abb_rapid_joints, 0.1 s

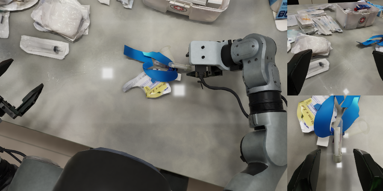R joints -73 -35 48 41 14 -5 84, 309 -51 67, -21 60 -77, 95 31 -2, 41. L joints 12 17 79 -41 -24 50 -83, 154 280 165, 90 -35 -25, -35 -93 5, 82. Camera 155 4 714, 7 5 -100, 31 -95 -2
T_ROB_R: MoveAbsJ [-73.5,-35.2,48.2,41.4,13.6,-4.8,84.4], vmax, fine, tool0;
T_ROB_R: g_MoveTo 41.1;
T_ROB_L: MoveAbsJ [11.7,16.9,78.8,-41.1,-23.5,49.8,-83.2], vmax, fine, tool0;
T_ROB_L: g_MoveTo 81.8;

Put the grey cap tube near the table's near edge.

T_ROB_R: MoveAbsJ [-73.1,-33.8,48.4,43.8,13.3,-6.7,83.8], vmax, fine, tool0;
T_ROB_R: g_MoveTo 23.5;
